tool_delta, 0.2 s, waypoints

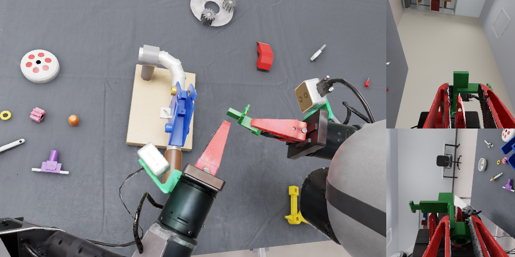R 190 373 142, -97 16 19, 18 98 8, 16. L 133 369 130, 41 -14 90, -16 -98 -8, 26. Camera 700, 22 92 33, 97 -24 0

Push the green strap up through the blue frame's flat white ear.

R500500499500501499484 L501500496500500499501
